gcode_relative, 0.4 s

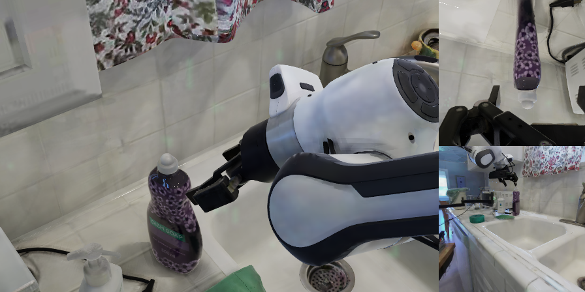R 523 447 244, 46 52 -72, -75 66 -1, 87. Camera -41 519 820, 73 -11 -67, -15 -99 0

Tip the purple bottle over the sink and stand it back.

G91 G1 X-0.1 Y-0.2 Z0.4 A0.0 B0.0 C0.0 S87.8
